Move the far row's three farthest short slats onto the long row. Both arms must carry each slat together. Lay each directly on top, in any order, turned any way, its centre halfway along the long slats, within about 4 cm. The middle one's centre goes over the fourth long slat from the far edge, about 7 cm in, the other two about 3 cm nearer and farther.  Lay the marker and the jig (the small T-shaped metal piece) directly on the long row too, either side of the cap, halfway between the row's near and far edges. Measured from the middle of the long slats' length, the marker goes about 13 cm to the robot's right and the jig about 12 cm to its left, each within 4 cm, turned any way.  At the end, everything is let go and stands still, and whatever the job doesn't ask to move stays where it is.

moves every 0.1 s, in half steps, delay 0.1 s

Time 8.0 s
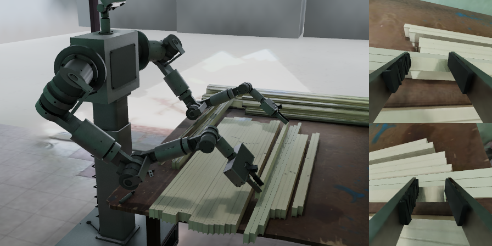C520 R575703609566575495465525410033e453680616 L647702799572557461464483408050e520693838

R411500530 L405502524
R410500529 L405502524500500500500
R412500528500498500500 L405502524
R415502529 L405502524500498500500
R432506525 L420506521
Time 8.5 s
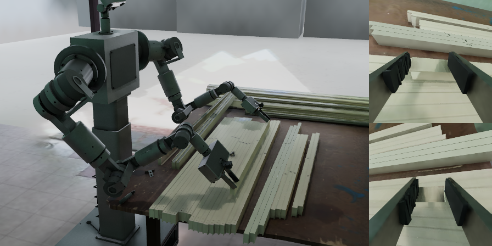C520 R552702616566575495466524409034e436691621 L622701806573557462465484408050e500701846

R449512519 L435510515
R473514512 L464514507
R489518506498500501500 L485520501501500502500
R497518503 L495520498
R499516504 L497520497
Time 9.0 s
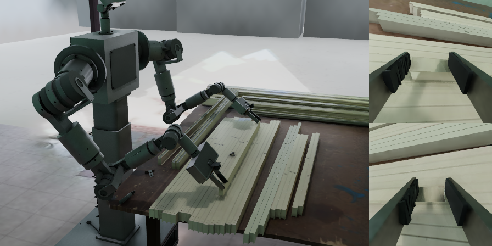C520 R543706618565575494466523409034e427695623 L611705810573558463465484408050e488703849

R499510504 L497512499e491500512
R499502503 L497504499e498498511
hold
L499500496
hold
